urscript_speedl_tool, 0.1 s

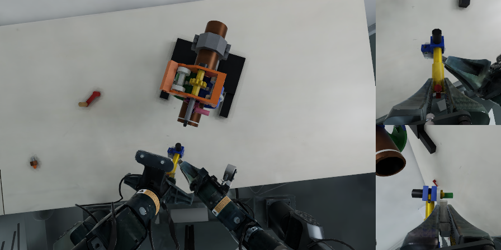R -14 558 -111, -66 45 60, 1 80 -60, 12. L -58 506 -124, 21 97 15, 96 -18 -23, 19. Camera 696, -1 100 2, 100 1 0

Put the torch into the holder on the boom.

speedl(in_tool([-0.006, -0.004, -0.005, 0.00, 0.00, 0.00]), a=5) # right
rq_move(255) # right
speedl(in_tool([0.011, 0.003, 0.031, -0.07, -0.12, 0.09]), a=5) # left
rq_move(255) # left
